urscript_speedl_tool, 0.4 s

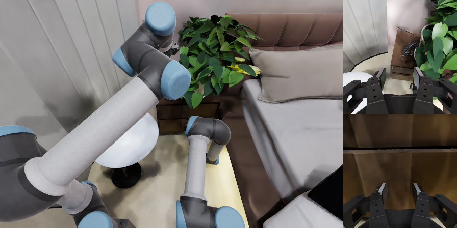R 160 1076 854, -4 31 95, 100 0 5, 42. L -42 344 642, -6 72 69, 98 -11 20, 46. Camera 1187, 0 73 68, 100 0 0

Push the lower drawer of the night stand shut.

speedl(in_tool([0.003, 0.000, 0.009, 0.00, 0.00, 0.00]), a=5) # right
rq_move(129) # right
speedl(in_tool([0.000, 0.000, 0.000, 0.00, 0.00, 0.00]), a=5) # left
rq_move(116) # left
